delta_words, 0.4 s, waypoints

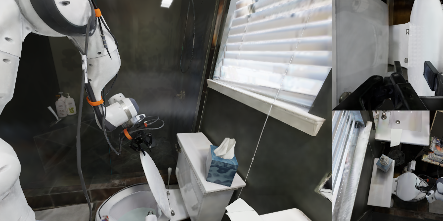R -62 502 605, 51 85 -11, -85 48 -21, 34. Camera 558, 3 38 93, 100 -8 0

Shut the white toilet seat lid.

R left 110 down 70 near 40 tipaway 2 tipright 1 open 1
